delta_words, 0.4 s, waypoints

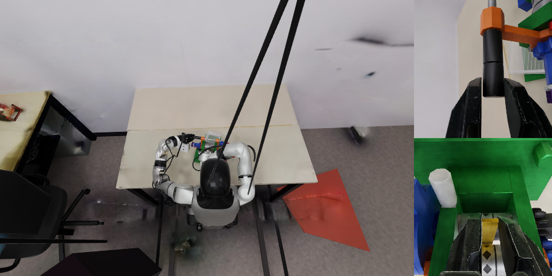R -6 1004 451, 10 88 46, -98 1 19, 13. L -93 922 525, 81 35 47, -9 87 -49, 17. Camera 1119, -1 87 49, 100 1 0

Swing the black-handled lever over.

R right 0 tipaway 0 close 13 L left 1 up 1 near 6 tipaway 0 close 17
